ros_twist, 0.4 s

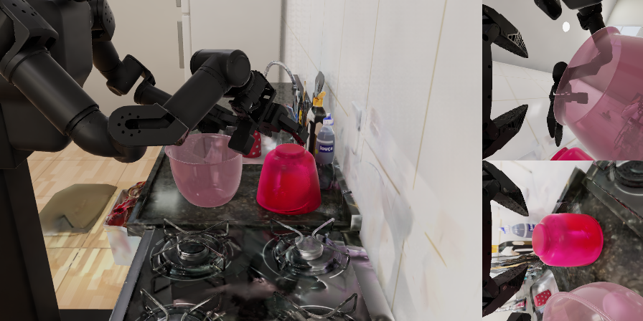R 578 43 294, 44 55 -71, -78 63 0, 95. L 402 136 377, 19 -80 57, 90 -10 -43, 95. Camera 457 -1094 747, -1 91 -41, 100 1 0

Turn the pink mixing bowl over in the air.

right_twist: {linear: {x: 0.012, y: 0.016, z: -0.054}, angular: {x: 0.00, y: 0.01, z: 0.02}}
right_gripper: {position: 0.095}
left_twist: {linear: {x: 0.000, y: 0.000, z: 0.000}, angular: {x: 0.00, y: 0.00, z: 0.00}}
left_gripper: {position: 0.095}
